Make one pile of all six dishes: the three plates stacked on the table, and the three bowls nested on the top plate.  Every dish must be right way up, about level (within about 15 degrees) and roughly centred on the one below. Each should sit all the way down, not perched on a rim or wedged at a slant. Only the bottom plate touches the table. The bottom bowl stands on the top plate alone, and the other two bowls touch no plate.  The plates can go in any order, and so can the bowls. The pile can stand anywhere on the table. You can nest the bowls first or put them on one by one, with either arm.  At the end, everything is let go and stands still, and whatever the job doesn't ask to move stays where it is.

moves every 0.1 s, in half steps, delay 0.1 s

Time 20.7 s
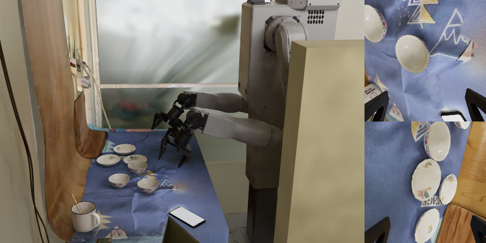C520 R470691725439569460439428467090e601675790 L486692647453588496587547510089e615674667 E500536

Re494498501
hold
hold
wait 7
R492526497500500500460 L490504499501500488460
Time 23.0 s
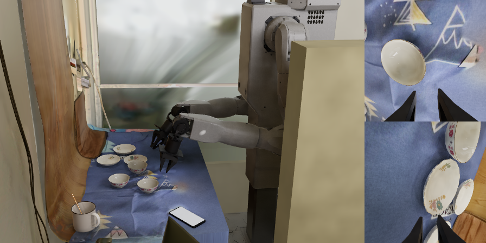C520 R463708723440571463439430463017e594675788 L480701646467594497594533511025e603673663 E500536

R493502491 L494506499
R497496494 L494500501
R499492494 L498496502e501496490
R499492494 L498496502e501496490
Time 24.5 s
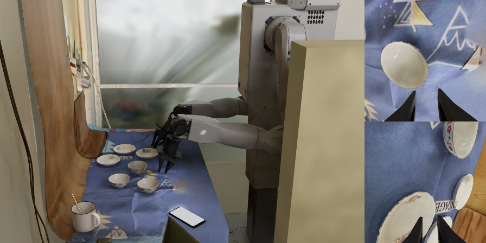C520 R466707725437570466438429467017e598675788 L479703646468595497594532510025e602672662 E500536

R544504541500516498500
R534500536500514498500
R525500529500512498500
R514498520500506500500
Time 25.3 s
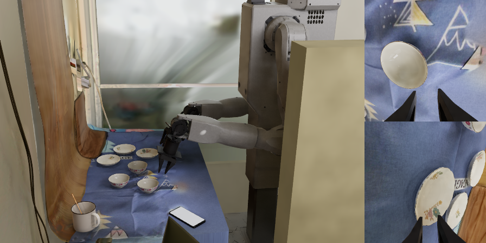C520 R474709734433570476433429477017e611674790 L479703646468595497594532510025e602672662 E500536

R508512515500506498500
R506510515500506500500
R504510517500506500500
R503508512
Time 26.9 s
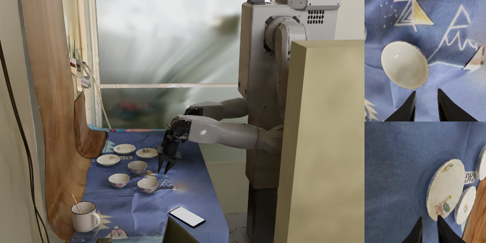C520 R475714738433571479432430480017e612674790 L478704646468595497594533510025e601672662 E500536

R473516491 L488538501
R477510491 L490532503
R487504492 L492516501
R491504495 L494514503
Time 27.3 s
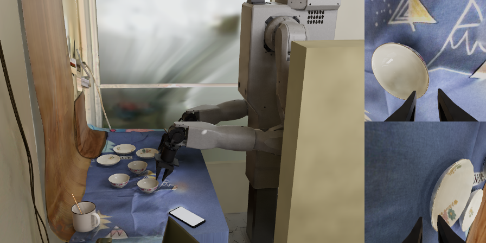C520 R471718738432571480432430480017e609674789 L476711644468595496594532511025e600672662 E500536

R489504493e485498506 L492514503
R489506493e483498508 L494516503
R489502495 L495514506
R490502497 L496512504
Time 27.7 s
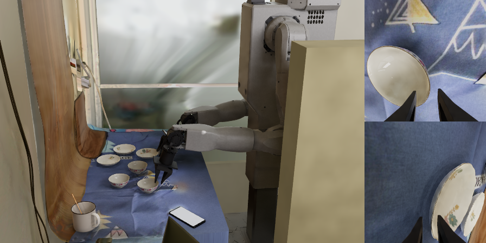C520 R470720736433571479432429480017e607675789 L475714644468595496594532511025e599672662 E500536

R492506497 L494512503
R490504497 L494512503
R493500495 L496506504
R496496496 L499500506
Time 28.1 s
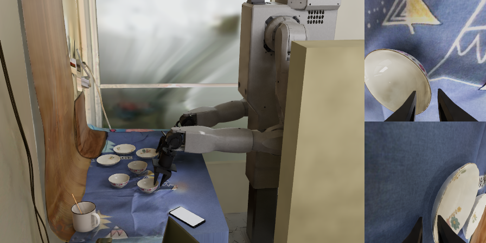C520 R468721736433571480432430480017e605675789 L474717644468595496594532511025e598672662 E500536

R498494496 L499498506
R498494496 L499498506
R499494494 L500498504
R498496496 L500498504
R498494498
R498496498
R498496498
R498496498
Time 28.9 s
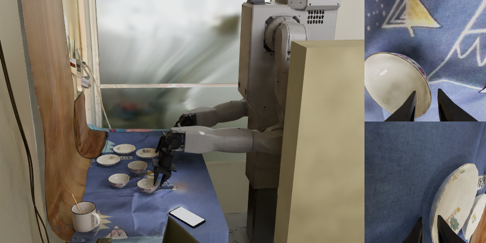C520 R468721736432571479432429480017e605675789 L474717645468595496594532511025e598672663 E500536

hold
hold
hold
R502498500500500500483 L500496500500500500475
R502498500500500500483 L500498500500500500475
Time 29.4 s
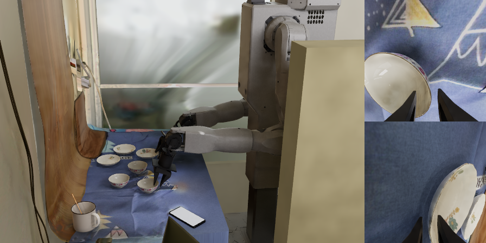C520 R468721736432571479432429480011e605675789 L474717645468595496594532511018e598672663 E500536

R502498500500500500495 L500498500500500500488
hold
hold
hold
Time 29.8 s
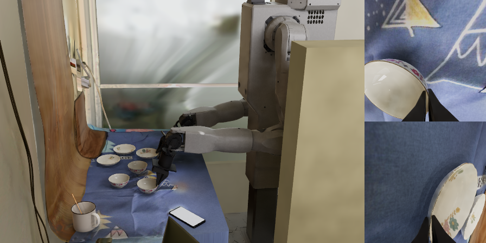C520 R468721736432571479432429480004e605675789 L474717645468595496594532510003e598672663 E500536

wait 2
R500476500 L500480500
R500454500 L500464500
R490426497 L496440500
R480408496 L492424499
R455420489502496502496 L477428503
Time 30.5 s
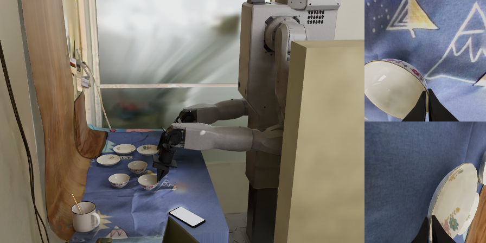C520 R469714735434572479430431480004e604675789 L475711646470595497595530510003e597672663 E500536

R434438482502492500496 L465438504
R428454480502490498496 L465450504
R426464479502490498496 L459460507
R424472479502490498496 L450470512500500498497
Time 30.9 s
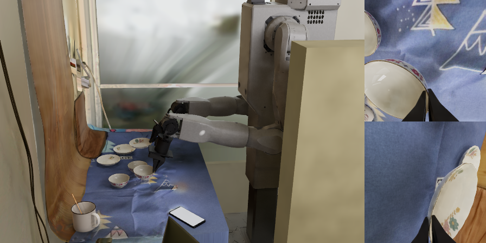C520 R459704733437574477430433475004e593674787 L469701647469595497594531510003e592671662 E500536

R420474477500490498496 L442474513
R448476482500494500496 L459480509
R448476480500492500496e438484497 L459480509e461484491
R440480479500490496496e426480496 L454484511500498498497e453480491
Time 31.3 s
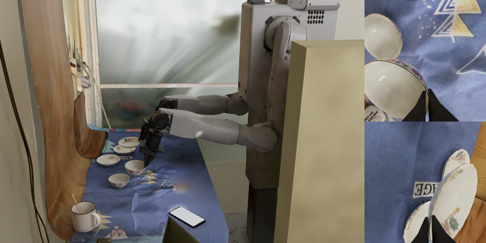C520 R447702729439575474431434470004e578673785 L461697649470595497595531510003e582669663 E500536

R424478475502488496496 L446484514
R439470491 L457476503
R441470489500496500496 L457476503
R443482485502492496496 L457484509500500498497
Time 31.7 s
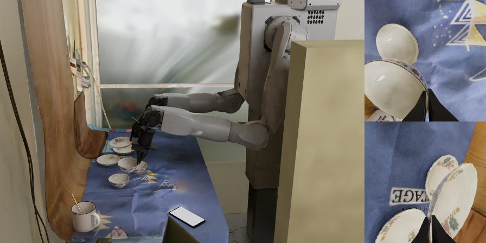C520 R436699725443577471431436465004e566669783 L453695652471596497595529510003e574666663 E500536

R440484481502492496496 L456490511
R442470481500494502496 L456480513
R456482481498496502496e452476497 L467490508
R471502487498496500496e466482502 L480506502
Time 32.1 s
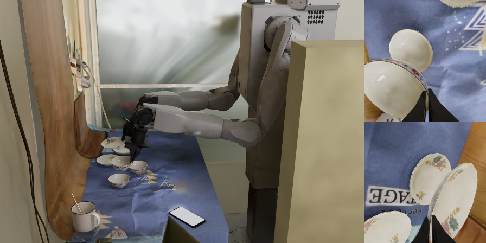C520 R427698722447579470432439461004e556665781 L445694654472596498595528510003e567663664 E500536

R479512494 L488516501e491492491
R479508504 L492516501e493492489
R481506504500498500496 L492512501
R482500498 L491502493
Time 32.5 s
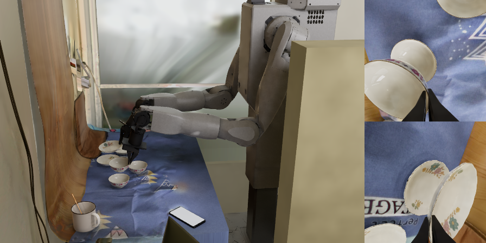C520 R424702719449580468431440459004e552663780 L443698657473596498596527509003e565662664 E500536

R480496498 L489500493
R482498496500500500496 L490504497
R484498496 L492504497
R488492499e485490508 L496500498
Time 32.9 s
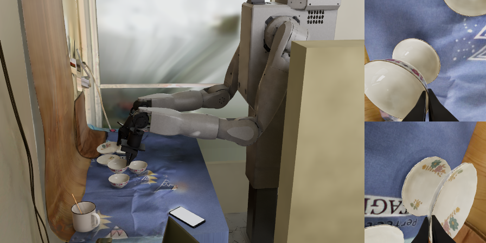C520 R422704720449580469431441458004e550662780 L442699656472596498596528510003e564662664 E500536

R493488495e491494509 L496496498
R494488497 L496494498
R492490503 L494492495
R491490505 L496494498
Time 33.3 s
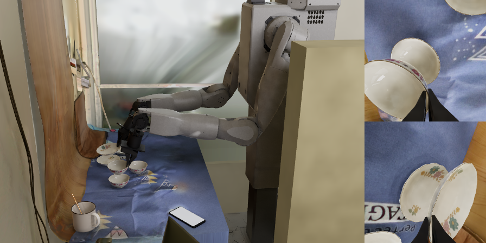C520 R422704718450580467432441458004e548661780 L442700656473596498596528510003e564662664 E500536

R491490505 L498496498
R493492505
R496494504
R500496502
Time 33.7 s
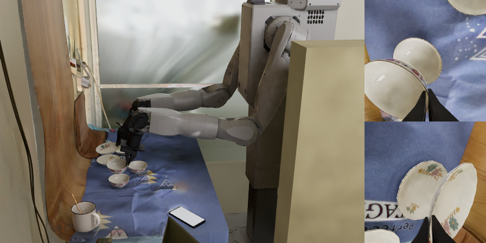C520 R421703718449580468432440458004e548661780 L441699656472596498595528510003e564662664 E500536

R500496500
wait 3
R496520502498500500496 L500518504496500496497
R493538505496500500496 L501534506495500493497
R495548507 L502538504495500493497
R500536502498498496496 L500522504
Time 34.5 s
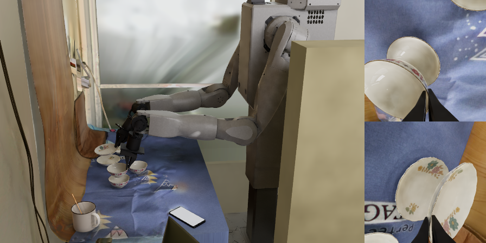C520 R419707720448579467432439460004e548661780 L442704655475597495596525510003e563661664 E500536

R500524498 L498516504498500496497
R498512496 L495514506
R498512498 L495514506496500498497
R502514496 L497512506
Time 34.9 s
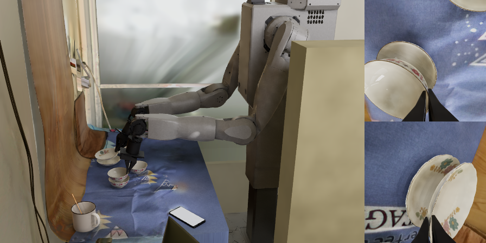C520 R419713721449579467431439460004e547660780 L442709655477597493597523510003e562661665 E500536

R502512496 L499512506498500498497
R502512496 L498510504498500498497
R502510496 L498510502
R503510494e493494507 L496506504498500498497
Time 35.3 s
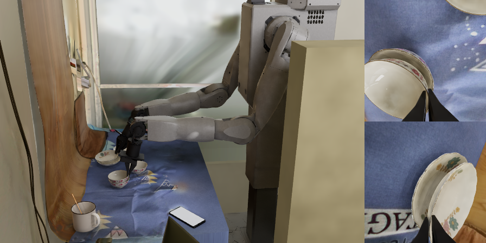C520 R419715722449579467431439460004e547660780 L442712656479597492597522509003e562661666 E500536

R503506494e493494507 L498502504
R502502496 L498496504
L498494502
L500496500
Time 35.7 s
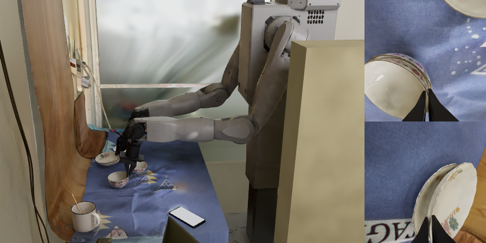C520 R420716719450579465432439460004e546660780 L442713656479597491597521509003e561661666 E500536

hold
hold
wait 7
R500496500500500500524 L500496500500500500523
R500496500500500500524 L500496500500500500523
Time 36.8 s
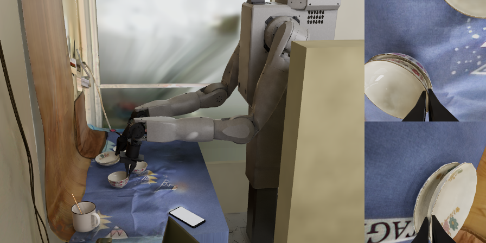C520 R419716719450579465432439460007e546660780 L441713656479597491597521509005e561661666 E500536

R500498500500500500519 L500498500500500500518
hold
hold
hold
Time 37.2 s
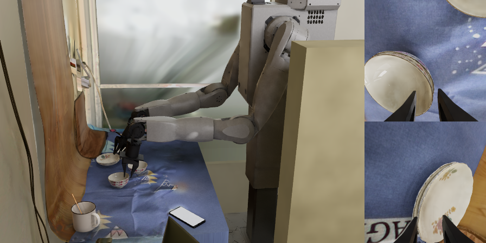C520 R419716719450579465432439460027e546660781 L441713656479597491597521509025e561661666 E500536

hold
R507484505 L504484502
R517470510 L508466503
R530456524 L513446510
R543456533 L519440514
R553476546500508502500 L531458530502506504500
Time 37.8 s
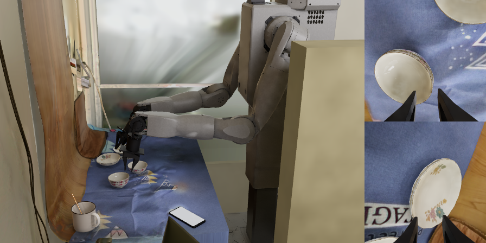C520 R422709722449579465432439459027e550662784 L443705659479597492597521509025e562661666 E500536

R558494557500514504500 L540474541503510506500
R562506553500514504500 L547488546504510504500
R564512554500512504500 L549496550504510502500
R562508557500512504500 L546492554504510504500
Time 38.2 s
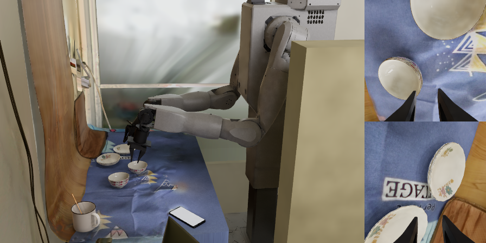C520 R432705731444577469431436466027e562668792 L449700666475597494597525505025e570665667 E500536

R560504559499514506500 L546490558503510506500
R540506539500510504500 L532496538502506504500
R542508535500508504500 L532498538504506502500e535508494
R544500541500510504500 L535496542504508504500e537508492
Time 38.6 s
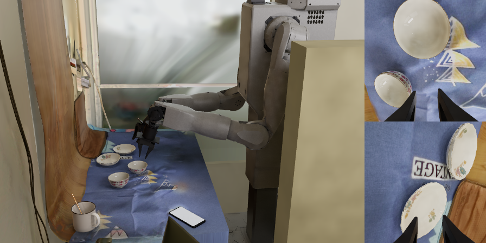C520 R441706741439575473431433472027e575671799 L457699675472596497596528500025e578668668 E500536

R549498544499510506500 L537488545503510506500
R546508541500510504500 L535496532502506504500
R525518525500506502500 L520514520
R507522511 L506522515502504502500
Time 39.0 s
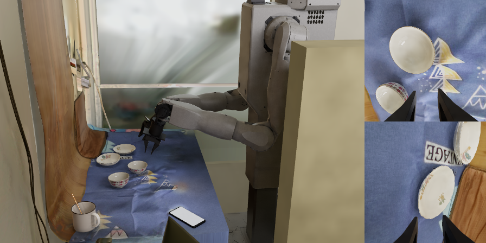C520 R448706749435572477432431478027e583673802 L462697683469595501595531496025e584670669 E500536

R493516505500502502500 L501522510
R493514505 L501520508
R496512504500504500500 L503520506
R498512502 L503516508
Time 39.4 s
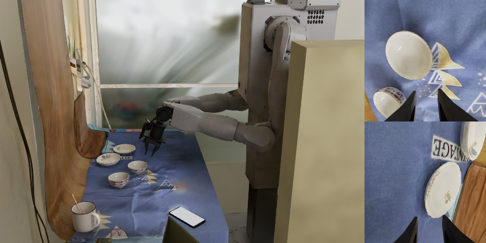C520 R447710751434571478432430479027e585673803 L462701684467594501594533495025e585671669 E500536

R496510502 L503516508
R496510502 L501516510e503496492
R498508502500502502500 L501514508e501496490
L502508502
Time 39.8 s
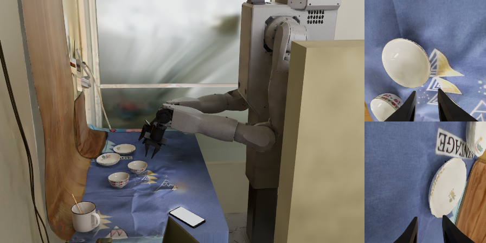C520 R446712752433571479432430479027e584673803 L463704688468595502594533494025e586671670 E500536

L499502492
L499500490
L500500496
hold
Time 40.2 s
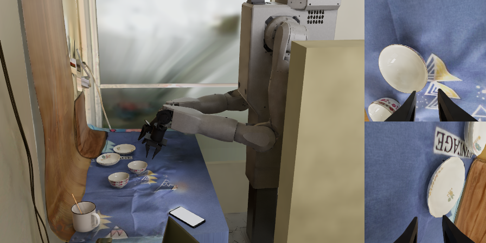C520 R446712752432571479432429480027e584673802 L463705688468595502594532494025e586671669 E500536

hold
hold
hold
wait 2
R484512496500500500490 L492516499
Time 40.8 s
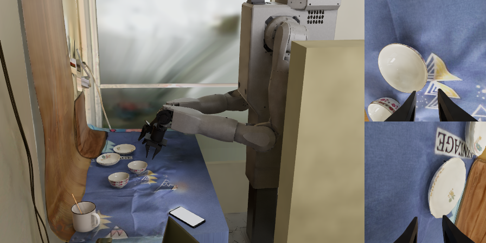C520 R446712752433571479432429480027e584673802 L463705688468595502594532494025e586671669 E500536

R473522493500500500490 L488532501
R471524491500500498494 L488536503
R477504489 L494518503
R481502488 L491510505
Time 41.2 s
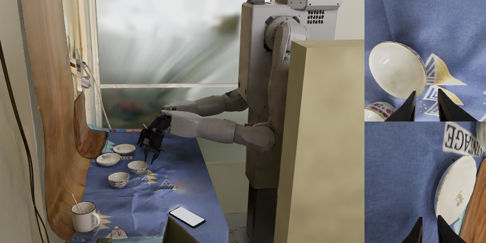C520 R443718752433572481431430480017e581673800 L461711686468595501595532495025e585671669 E500536

R485508490 L489510507
R487510492 L491512507
R487506492 L493512505
R487504490 L493510507
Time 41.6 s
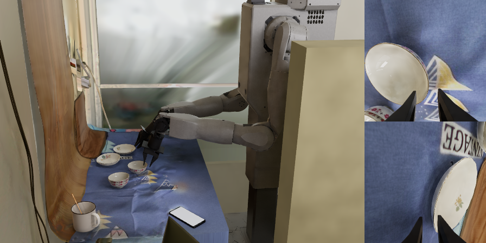C520 R440719751433571480431430481017e579672798 L460714686468595501595532495025e584670669 E500536

R487504488 L493510507
R487504490 L493510507
R489502491 L495506507
R493496493 L497500508
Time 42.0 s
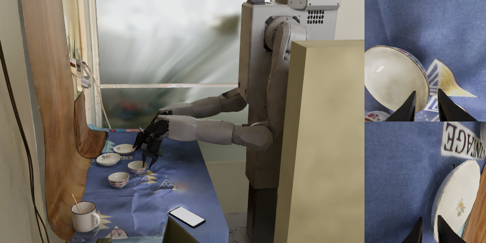C520 R438721751433571480431430481017e577672797 L459717685468595501595532495025e584670670 E500536

R497494494 L497496508
R501496494 L497494508
R500496496 L499496506
R501496494 L500496504
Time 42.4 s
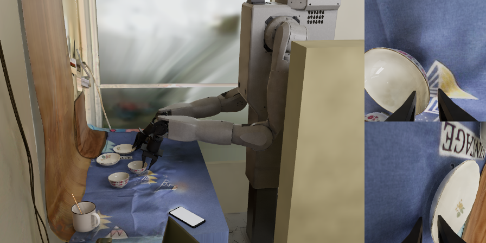C520 R437721750433571480431430481017e576672797 L458717686468595501595532495025e583670670 E500536

R498496496 L500496502
R498496498 L500496502
R498494500 L500496502
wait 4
R500498500500500500483 L500498500500502500475
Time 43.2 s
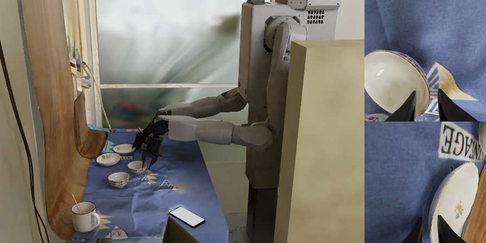C520 R437721750433571480432430480017e576672797 L458717686468595501595532495025e583670671 E500536

R500498500500500500483 L500498500500502500475
R500498500500500500495 L500498498500500500488
hold
hold
